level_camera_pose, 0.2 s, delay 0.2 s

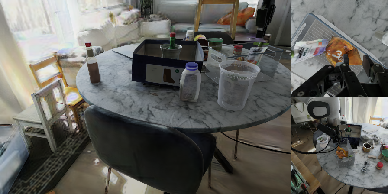R 418 159 699, 2 100 -3, -67 -1 -74, 31. Camera 358, -2 51 86, 100 3 0
R605540425502600497433499426031

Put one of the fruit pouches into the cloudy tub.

R614540437501600499425500434037
